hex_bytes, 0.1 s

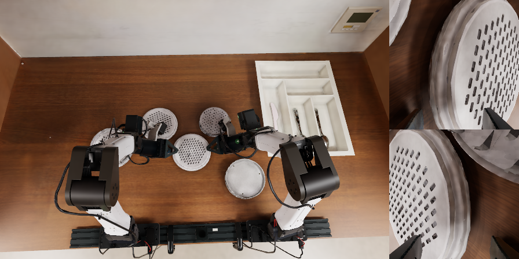R 89 901 269, -74 67 -1, 65 72 23, 47. L -72 902 258, 74 67 7, 67 -72 -17, 41. Camera 931, 2 93 36, 100 -2 0

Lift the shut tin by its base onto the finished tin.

7EA7E78187FC7EB7F08207FC80D81480A7E58088C5
